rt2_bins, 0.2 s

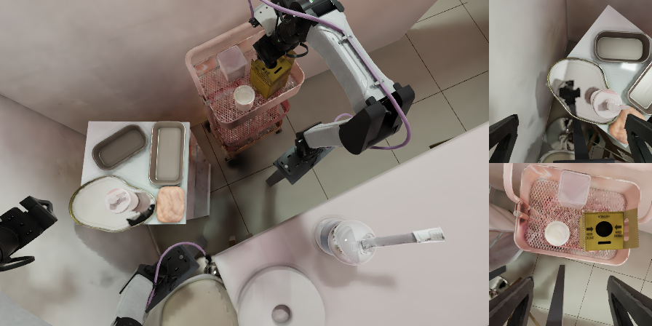R 280 -360 345, 37 -4 -93, 0 -100 4, 63. L 272 349 422, 45 -3 -89, -3 -100 1, 90. Camera 2 -3 969, 12 -14 -98, -65 -76 3

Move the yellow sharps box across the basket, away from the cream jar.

0 133 124 104 122 133 129 107 128 128 128 128 128 128 0
